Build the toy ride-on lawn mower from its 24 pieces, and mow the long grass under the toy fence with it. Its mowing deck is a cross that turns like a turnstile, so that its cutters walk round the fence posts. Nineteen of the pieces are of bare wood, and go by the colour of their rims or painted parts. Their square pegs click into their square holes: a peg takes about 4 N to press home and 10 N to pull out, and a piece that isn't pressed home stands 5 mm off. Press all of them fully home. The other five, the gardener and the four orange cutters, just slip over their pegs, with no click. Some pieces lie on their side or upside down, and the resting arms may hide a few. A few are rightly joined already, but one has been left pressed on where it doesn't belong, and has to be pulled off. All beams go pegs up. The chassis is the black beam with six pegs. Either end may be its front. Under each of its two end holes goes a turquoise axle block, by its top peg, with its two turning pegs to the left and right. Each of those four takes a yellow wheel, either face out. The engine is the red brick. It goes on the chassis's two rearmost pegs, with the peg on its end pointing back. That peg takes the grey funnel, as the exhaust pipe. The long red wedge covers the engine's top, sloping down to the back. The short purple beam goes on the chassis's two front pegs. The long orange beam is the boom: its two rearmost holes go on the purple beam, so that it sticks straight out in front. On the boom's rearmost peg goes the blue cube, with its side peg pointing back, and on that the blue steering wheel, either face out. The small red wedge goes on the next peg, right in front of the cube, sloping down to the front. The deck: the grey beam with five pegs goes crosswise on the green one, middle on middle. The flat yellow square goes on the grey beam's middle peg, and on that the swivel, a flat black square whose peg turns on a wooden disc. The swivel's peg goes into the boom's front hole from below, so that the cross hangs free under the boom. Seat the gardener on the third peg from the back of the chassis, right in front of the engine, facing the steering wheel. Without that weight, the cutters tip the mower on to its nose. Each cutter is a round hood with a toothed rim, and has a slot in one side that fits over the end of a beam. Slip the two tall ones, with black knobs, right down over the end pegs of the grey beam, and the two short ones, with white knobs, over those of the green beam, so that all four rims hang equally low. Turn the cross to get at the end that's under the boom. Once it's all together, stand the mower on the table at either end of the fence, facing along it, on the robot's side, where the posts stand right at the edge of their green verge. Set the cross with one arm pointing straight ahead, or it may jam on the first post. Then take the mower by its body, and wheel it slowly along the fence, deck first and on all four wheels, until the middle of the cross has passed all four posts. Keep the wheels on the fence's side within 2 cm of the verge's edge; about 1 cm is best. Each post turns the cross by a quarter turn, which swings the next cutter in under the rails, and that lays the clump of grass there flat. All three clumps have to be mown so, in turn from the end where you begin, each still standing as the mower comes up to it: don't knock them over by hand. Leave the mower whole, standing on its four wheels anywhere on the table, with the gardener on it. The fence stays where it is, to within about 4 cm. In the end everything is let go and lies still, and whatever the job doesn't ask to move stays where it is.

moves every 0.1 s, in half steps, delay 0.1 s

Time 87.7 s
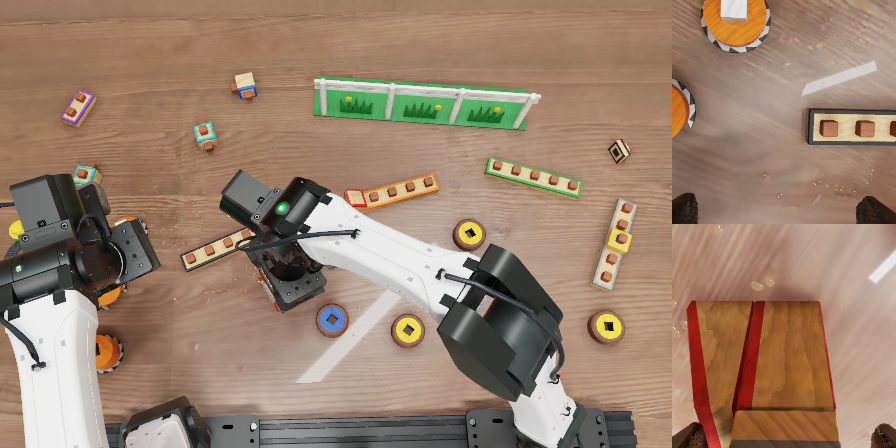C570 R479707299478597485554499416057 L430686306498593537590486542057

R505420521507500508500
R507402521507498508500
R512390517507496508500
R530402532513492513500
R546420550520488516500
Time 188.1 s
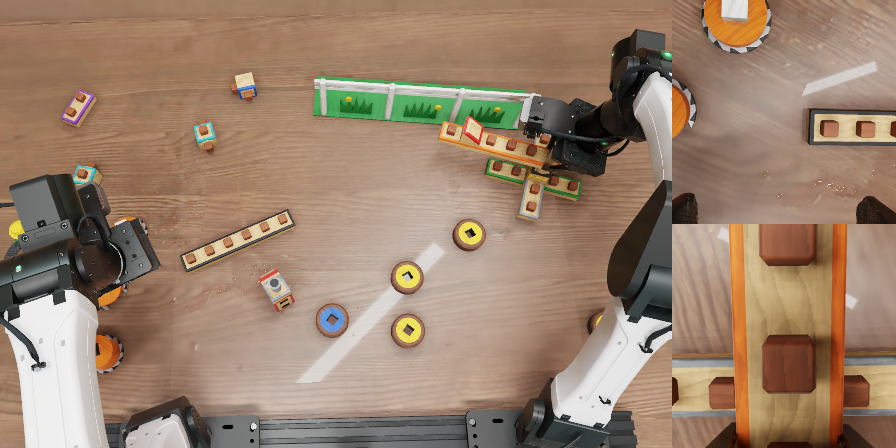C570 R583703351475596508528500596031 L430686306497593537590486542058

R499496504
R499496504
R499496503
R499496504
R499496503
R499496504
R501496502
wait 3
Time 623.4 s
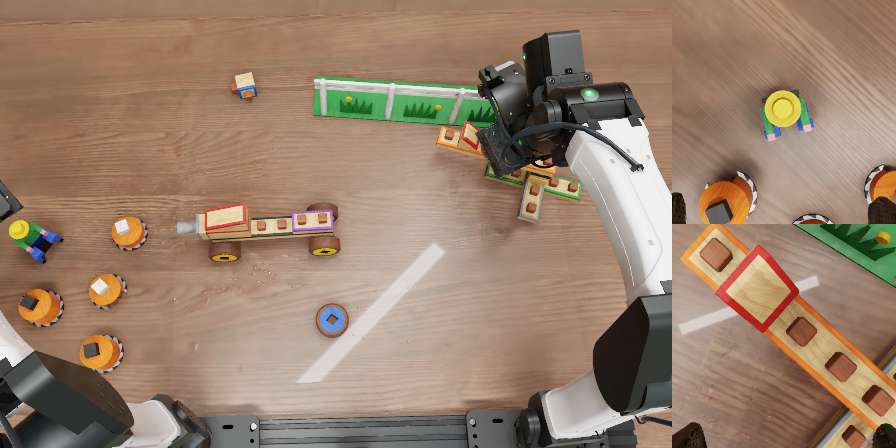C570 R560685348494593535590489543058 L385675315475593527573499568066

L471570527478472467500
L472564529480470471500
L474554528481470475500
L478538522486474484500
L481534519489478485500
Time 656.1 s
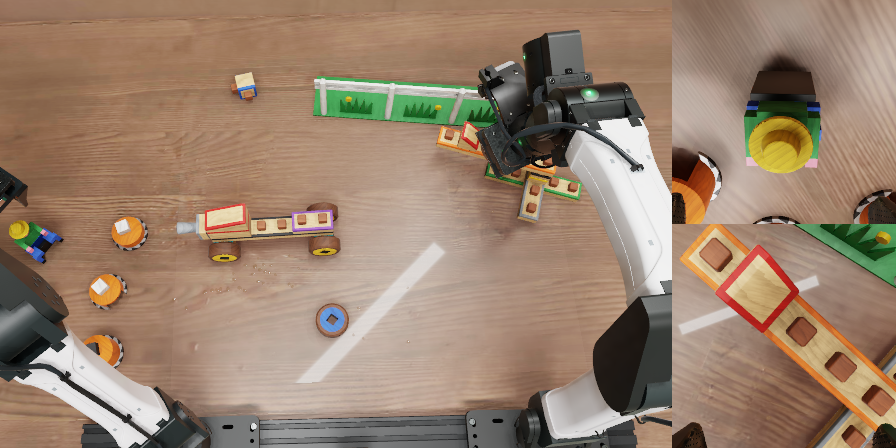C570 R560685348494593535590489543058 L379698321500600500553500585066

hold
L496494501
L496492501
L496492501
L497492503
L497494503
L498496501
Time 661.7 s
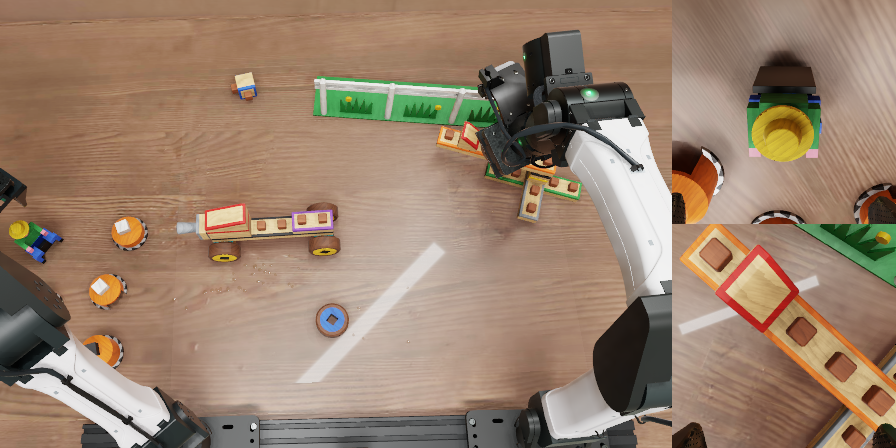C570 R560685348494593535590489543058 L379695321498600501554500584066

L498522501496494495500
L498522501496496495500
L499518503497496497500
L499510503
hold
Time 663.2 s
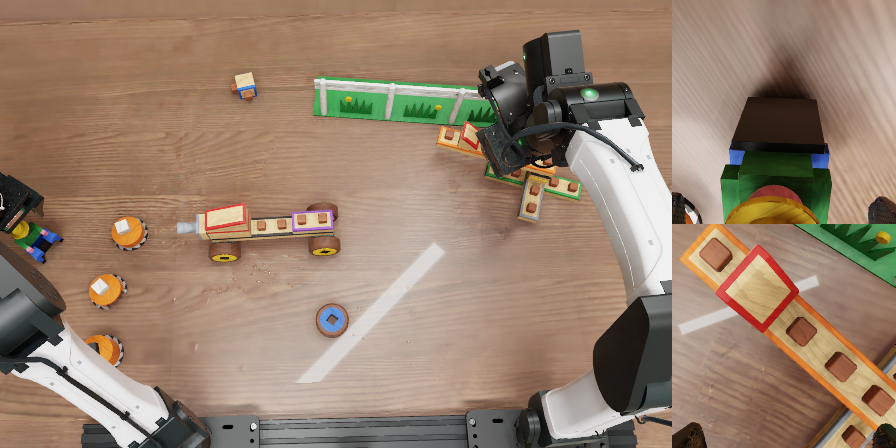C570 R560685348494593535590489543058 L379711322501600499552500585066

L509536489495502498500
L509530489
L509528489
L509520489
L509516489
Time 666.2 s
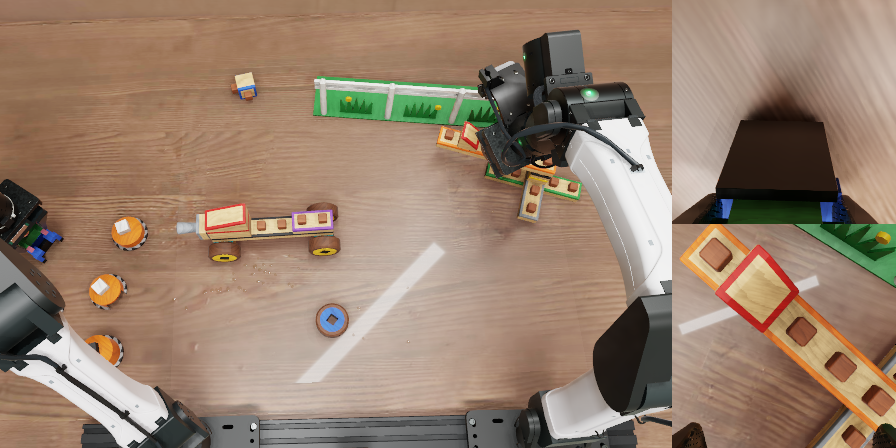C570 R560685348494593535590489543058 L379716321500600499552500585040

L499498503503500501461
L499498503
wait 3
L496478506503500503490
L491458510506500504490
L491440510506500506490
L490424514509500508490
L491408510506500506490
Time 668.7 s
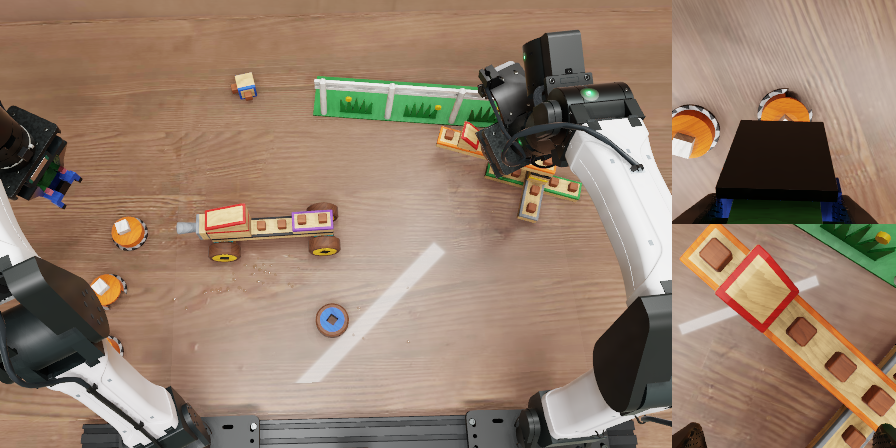C570 R560685348494593535590489543058 L407675330497600506539496592040

L591492507500472494490
L592490503502474495490
L593490500501474496490
L594490498499474496490
L592492498499474496490
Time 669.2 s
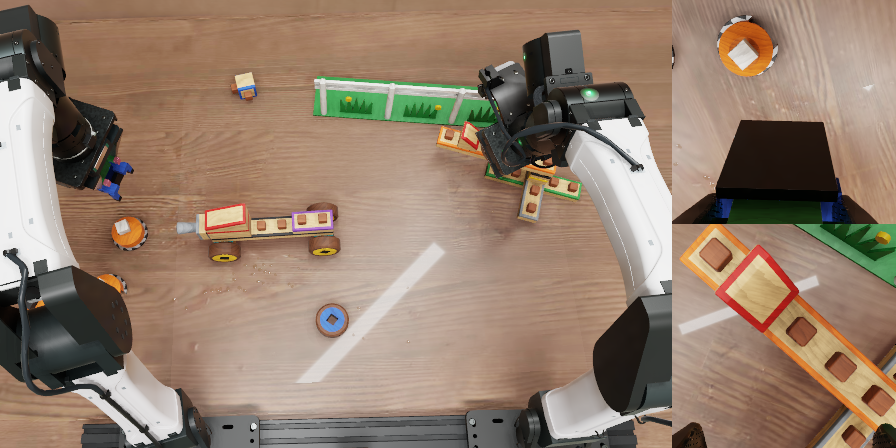C570 R560685348494593535590489543058 L425675333498600505529496596040

L590496493499474496490
L589494489501474496490
L588492487501474496490
L588492485502474495490
L590494484502472495490
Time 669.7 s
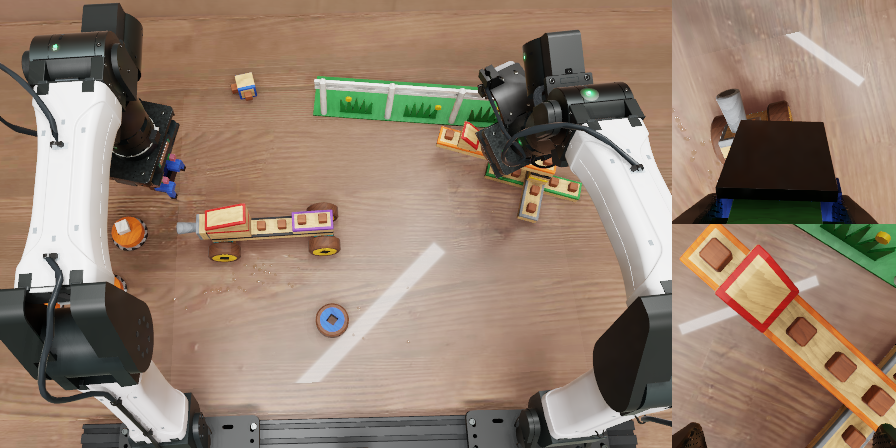C570 R560685348494593535590489543058 L444675332499600504518496598040

L590496484502472495490
L590496484502472495490
L588496480502472495490
L588496479502472495490
L583512478502474495490
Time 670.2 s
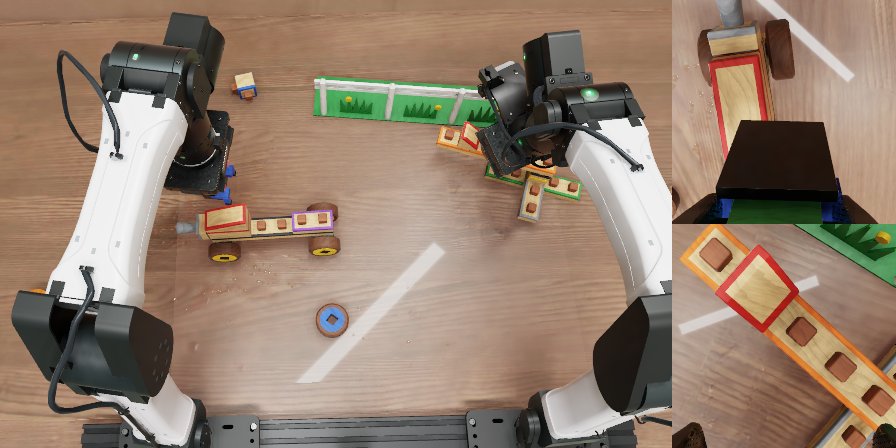C570 R560685348494593535590489543058 L462675329501600505507495600040

L576528476502474495490
L562534477501476496490
L538536481499480496490
L519536487499486498490
L507538489499490498490
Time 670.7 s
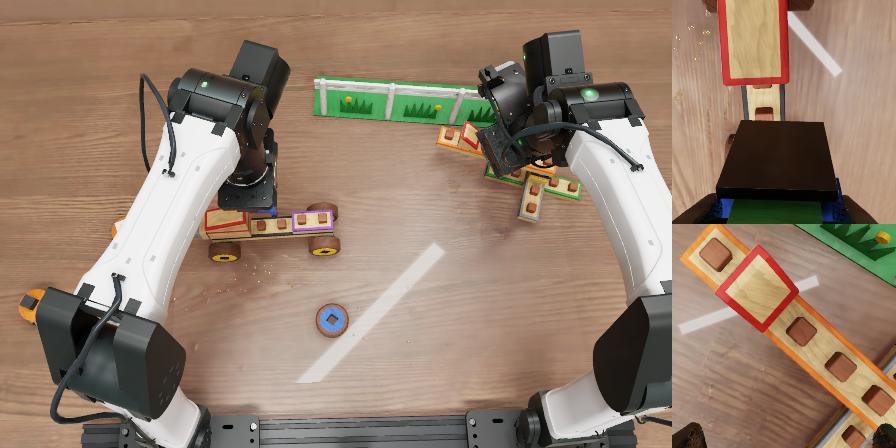C570 R560685348494593535590489543058 L473683327502600507496493600040

L507536489
L505530490
L506522492
L506516492
L506512492
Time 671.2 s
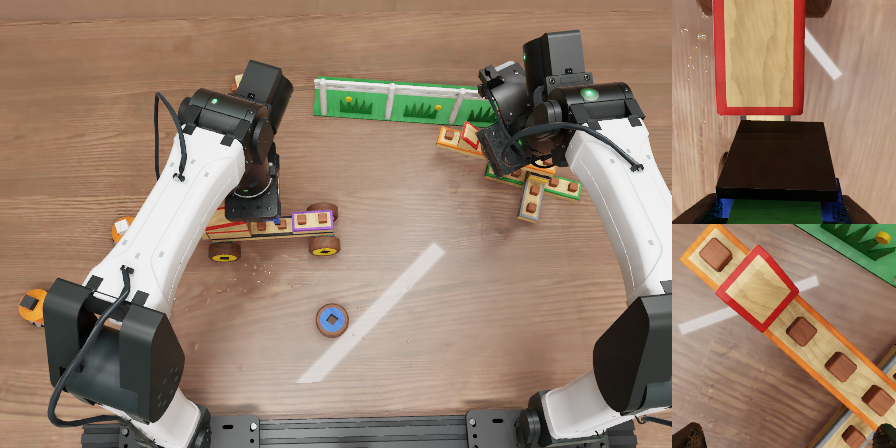C570 R560685348494593535590489543058 L473690327502600506494494600040

L506512492
L506512494
L506512494
L506508494
L506502492
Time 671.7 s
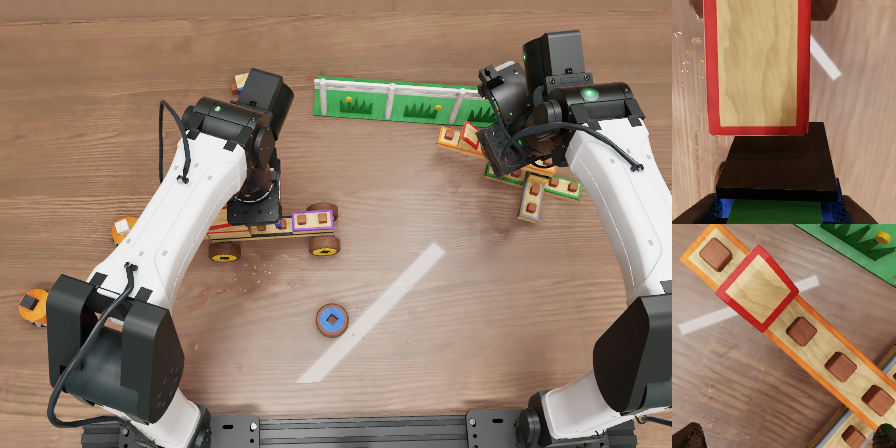C570 R560685348494593535590489543058 L473693326502600506494494600040

L506500494
L506498494
L506498494
L506498494
L505496496
L501496497
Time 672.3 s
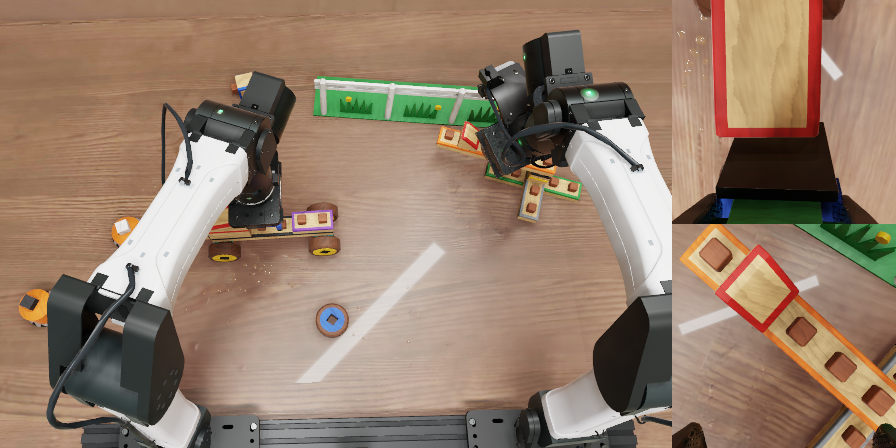C570 R560685348494593535590489543058 L474693326502600506494494600040

L502498499
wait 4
L489500499
L482500498500498500490
L480500498
L485504499498500501490
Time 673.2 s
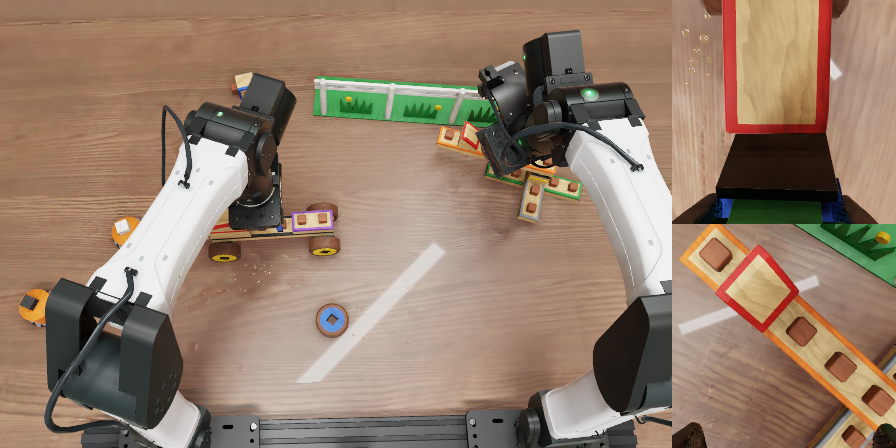C570 R560685348494593535590489543058 L474693325502600506494494600040

L486510503496500501490
L486512503
L486518503492500503490
L486524503491500503490
L488526502491500503490
L489524504492500503490
L488522502492500503490
L488520502492500503490
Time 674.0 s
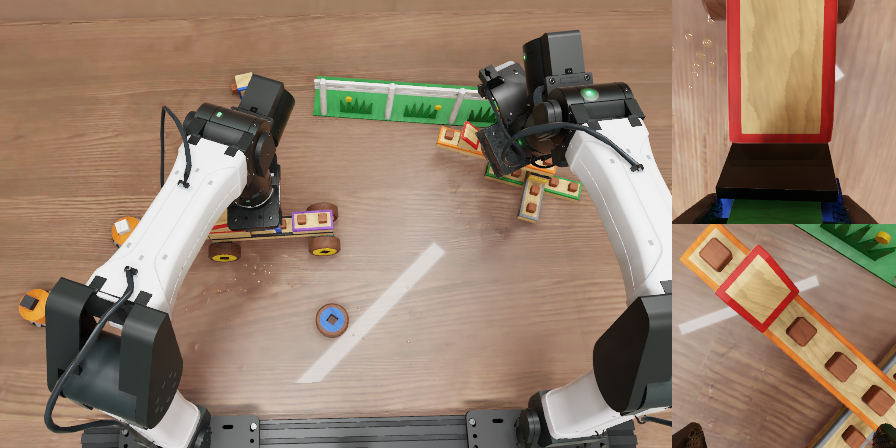C570 R560685348494593535590489543058 L473694325502600506494495600040

L488520502492500503490
L488520502492500503490
L490516501494500502490
L494510502
L498504501
hold
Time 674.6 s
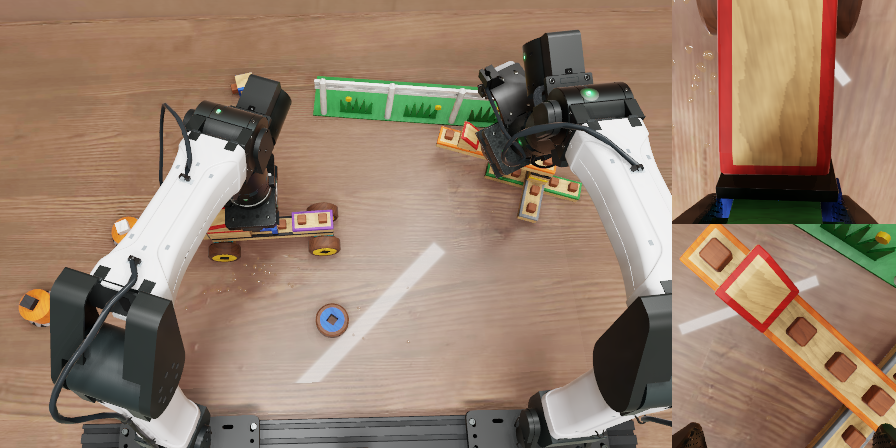C570 R560685348494593535590489543058 L472696325501600503494497600040

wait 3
L499504498498498501490
L499510498496498501490
L499514498494498502490
L499514498
L500512500496498501490
L500512500496498501490
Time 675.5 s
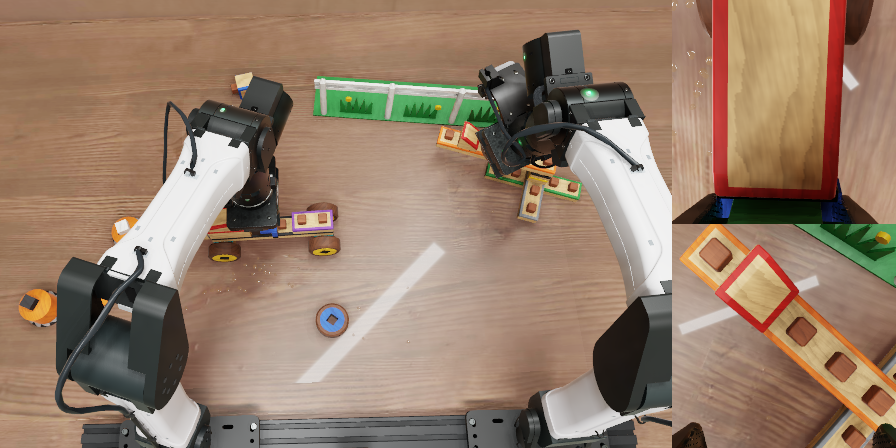C570 R560685348494593535590489543058 L472699325500600500494500600040

L500514500494498502490
L500512500
L501508502502498499490
L499502503506498498490
L498502501
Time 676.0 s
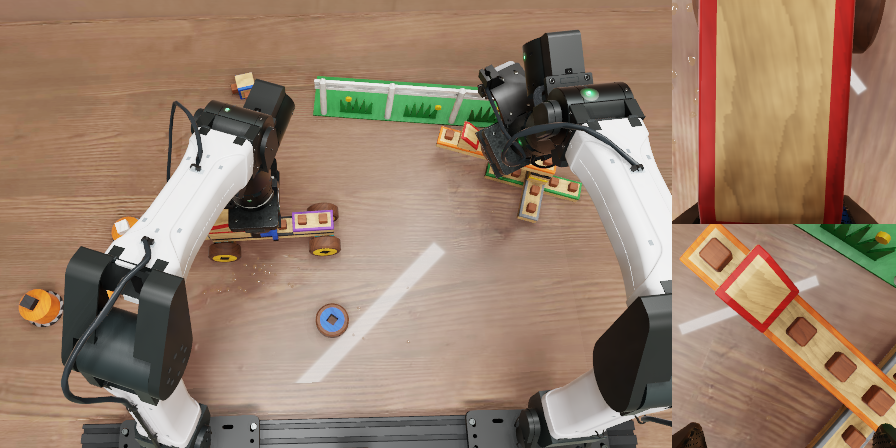C570 R560685348494593535590489543058 L472701325499600497494503600040

L500504500
L500504500
L500504500
L500504500
hold
L500504500
hold
L500504500
L500504500
R499494503499486498500 L499502498
R498488505497470497500 L499498498
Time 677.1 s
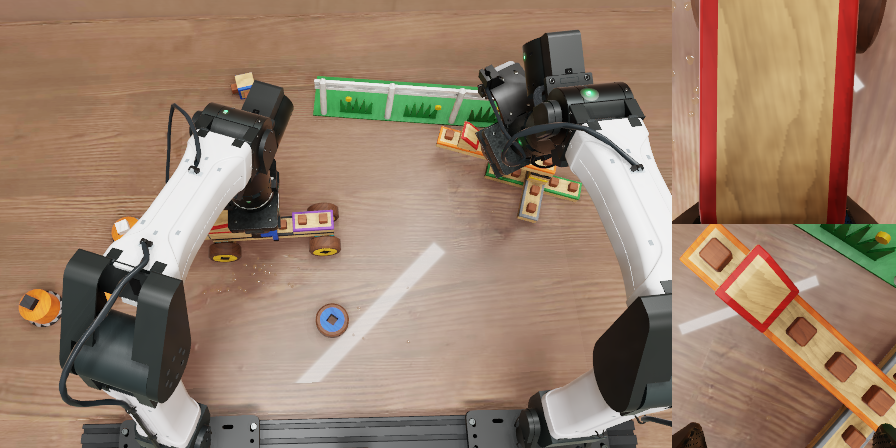C570 R560685348494593535589489544058 L472701325500600498493502600040

R498484511496458495500 L499498498502498499527
R494482521499450496500 L499498498502498499527
R492486520497446497500 L499498498502500499523
R489486518497444499500 L499496498
R490486520500446500500 L501468502506498498500
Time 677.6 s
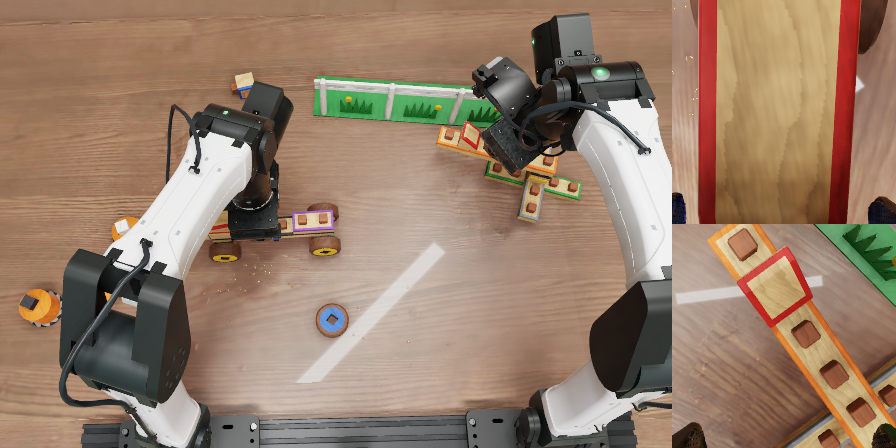C570 R560682350489595529574489567058 L472702325500600498493502600066

R491488518503452501500 L502446506508498497500
R491490516503458501500 L505430513511498496500
R491490516501458504500 L506422517511500496500
R491490516501458504500 L503428509508500497500
R493492515503462503500 L502444506
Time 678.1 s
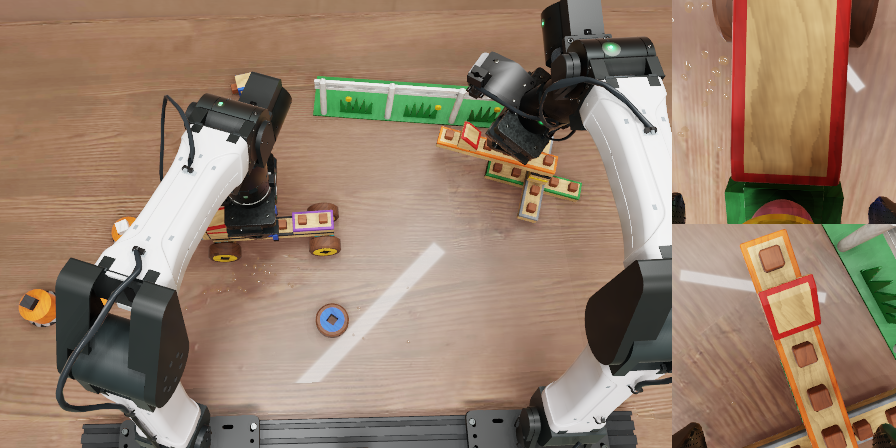C570 R559680352482595525554488584058 L471694324499600497493503600066

R491492516504458505500 L503460509508498497500
R491490516504454505500 L503468509508498497500
R491498516504462505500 L503472509508500497500
R487506513504472505500 L503474509508500499500
R486512509501480504500 L504474511508500499500
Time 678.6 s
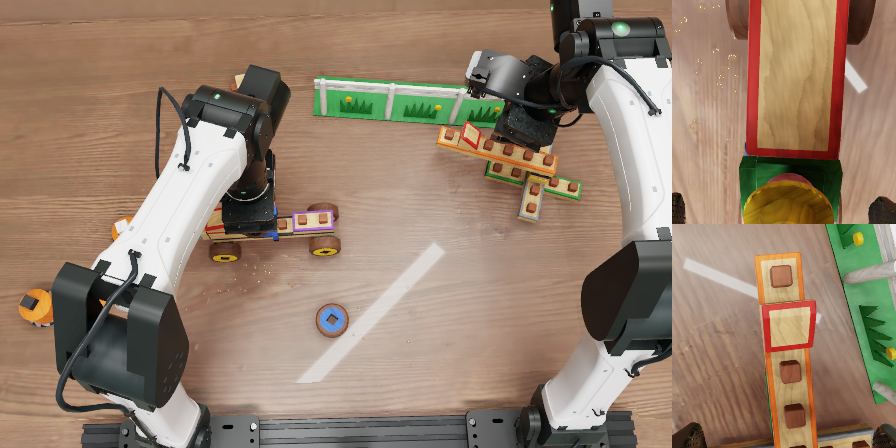C570 R558679354476595522534487593058 L471693324499600497493503600066

R486514509499484504500 L503474509508498497500
R486516509499488504500 L503478508508500497500
R488510508501490504500 L501486504
R490504508501494504500 L501492502
R492504507499496504500
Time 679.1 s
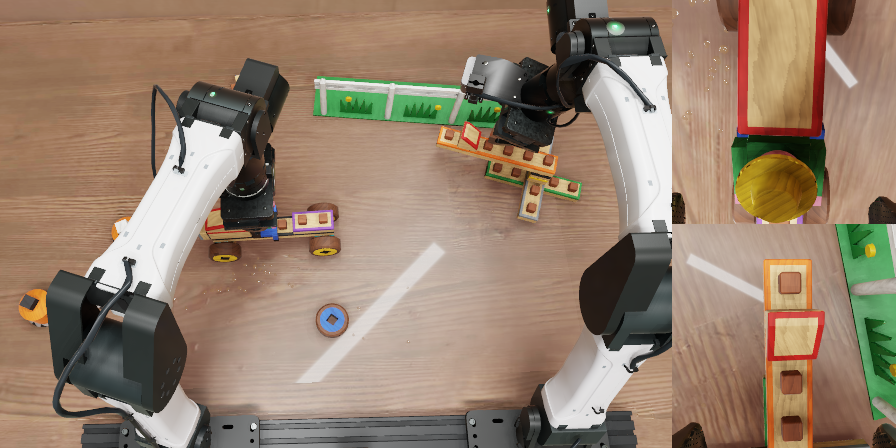C570 R557681355475595520529487595058 L472689325500600500493500600066

R491506505499496504500
R491504505499496504500
R492504507
R494504506
R495500504
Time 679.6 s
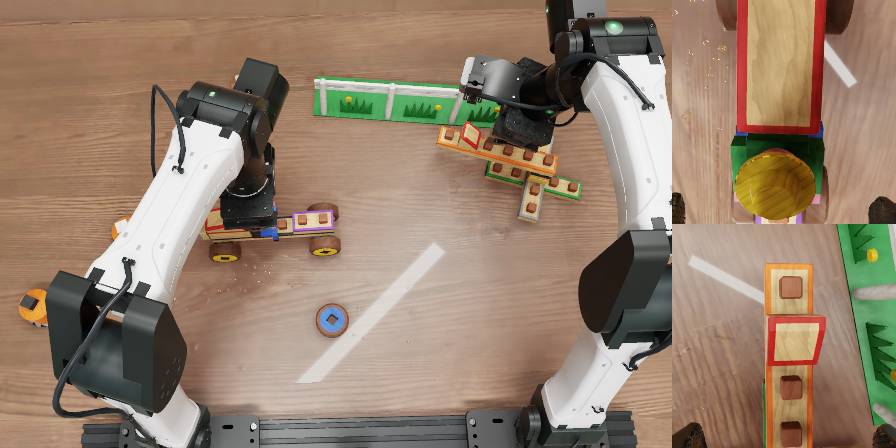C570 R557682355474595519528488595058 L472689325500600500493500600066

R497496503
R499496503
hold
hold
hold
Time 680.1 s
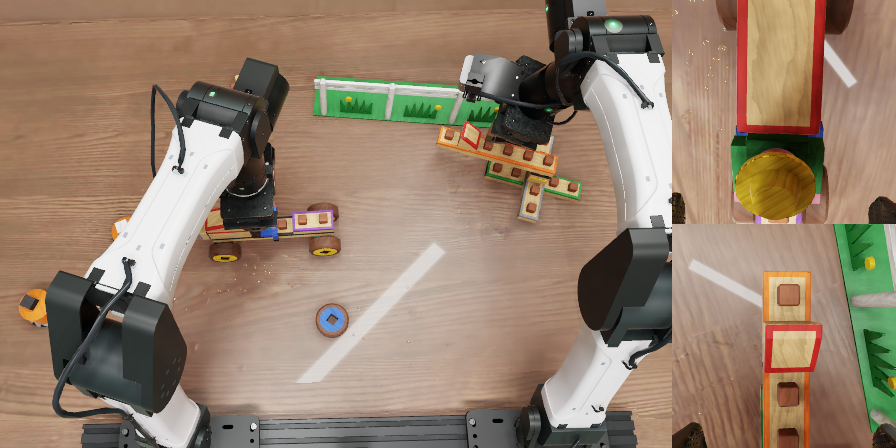C570 R556681355473594520527488595058 L472689325500600500493500600066

R494524506496500499500
R487546513489500499500
R478570522484500497500
R470576525482500496500
R473560520486502496500
R483550506488504496500
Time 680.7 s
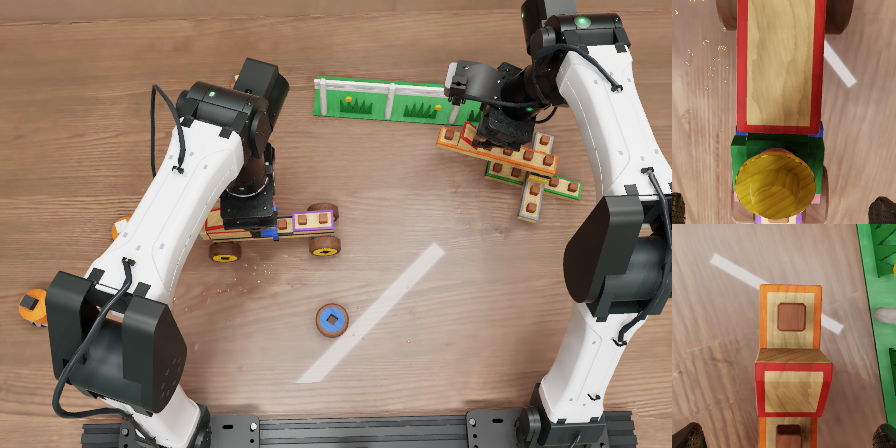C570 R552694359473596509525498597058 L472689325500600500493500600066

R492540496490504495500
R494536494490504495500
R494540494492502494500
R492540494494502494500
R493536492494502496500
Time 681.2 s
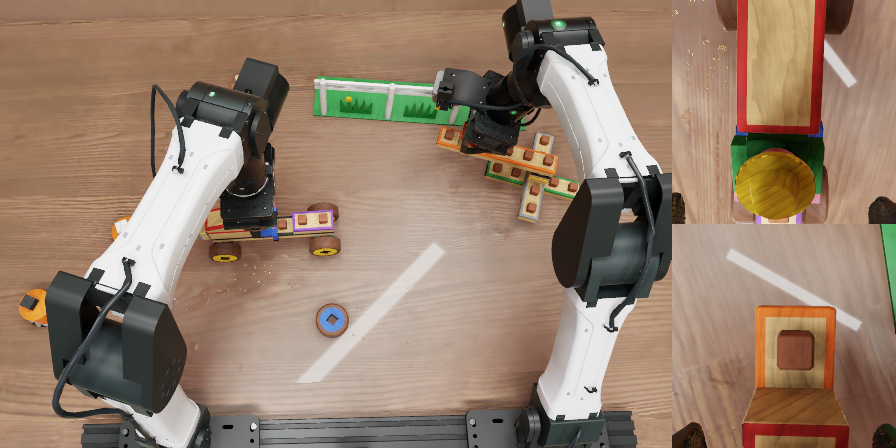C570 R551700360473596507526501597058 L472689325500600500493500600066

R495538487492504494500
R497536486492504494500
R499532484492502494500
R499526484492502496500
R502518489496504495500
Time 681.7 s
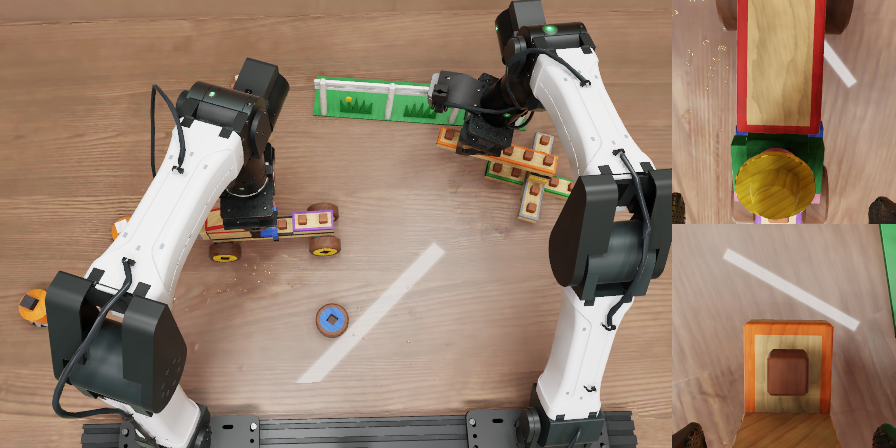C570 R550702360474596506526501596058 L472689325500600500493500600066

R506514494499504496500
R511510496499504496500
R511508494499504496500
R510508492499504496494
R508508491499504496494
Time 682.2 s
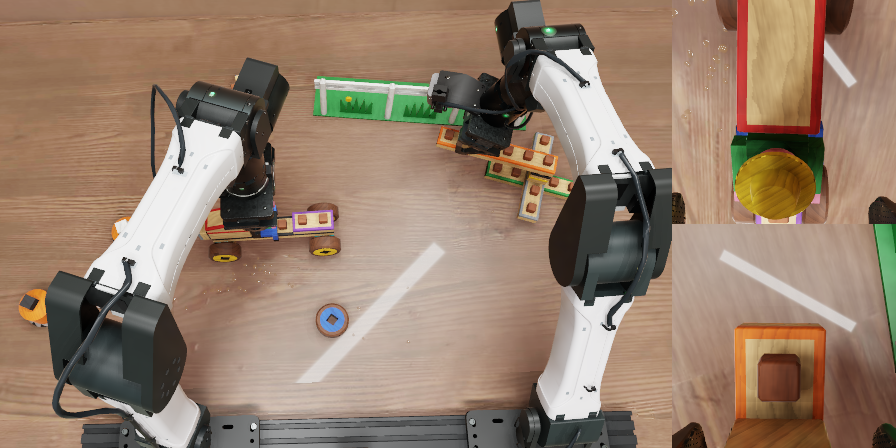C570 R550703361473596508527499596055 L472689325500600500493500600066

R506508487496504495500
R506508487496504495500
R509506489496504495500
R508502491
R504498494499502498494
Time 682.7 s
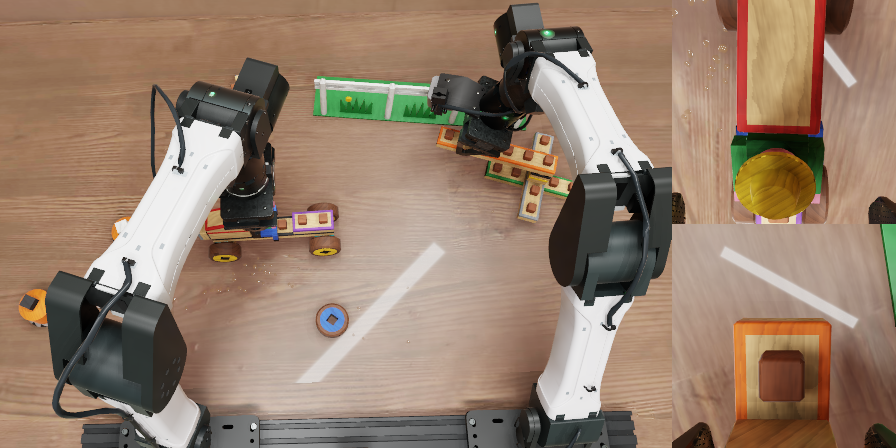C570 R551704360475597507528500596053 L472689325500600500493500600066

R502496495500502500494
R501492497
R499488503
R499488503
R499488503
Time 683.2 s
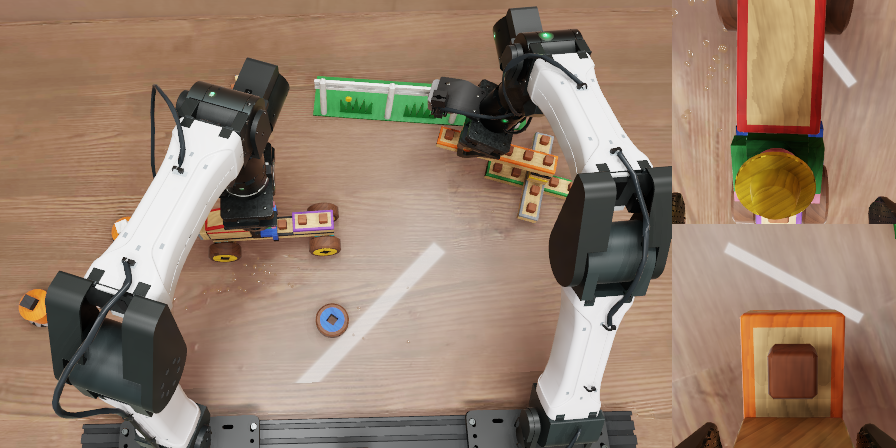C570 R551705360475597506529502596048 L472689325500600500493500600066

R499490503503498501494
R499494503502498499494
hold
hold
hold
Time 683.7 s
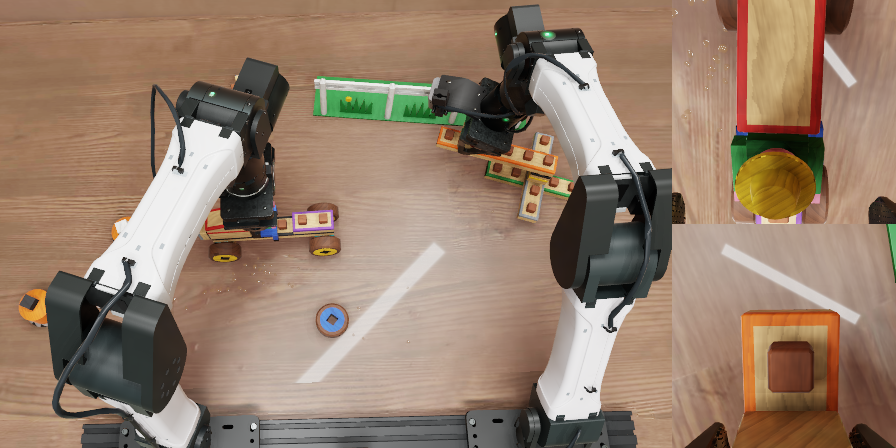C570 R551704360475597507529501596042 L472689325500600500493500600066

hold
R501498502500500500460
R501498502502500499460
R499498504502500499470
R501500502500500500470
R501498502500500500470
hold
R499498504
hold
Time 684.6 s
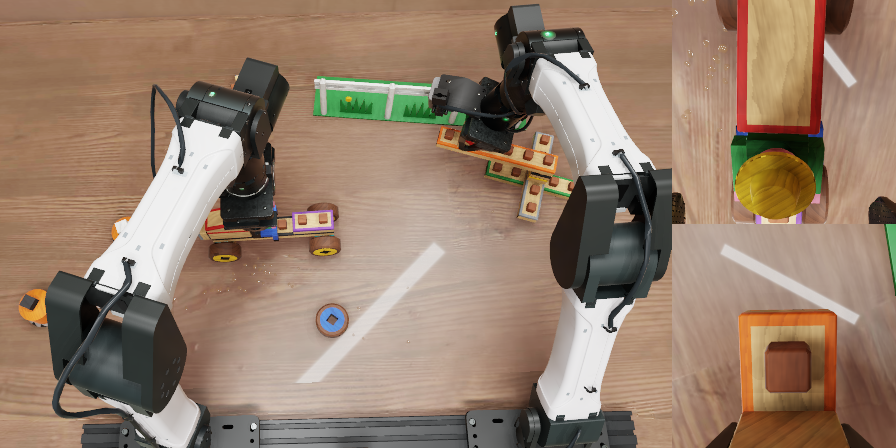C570 R551703360475597507529500596031 L472689325500600500493500600066

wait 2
R500504500
R500504500
R499504498
R501506497
R501506497
R501506497
R501506497
R499506498
R499506498
R499506498
R501506497
R501506497
R499506498
R499504498
R501506497
R501504497
hold
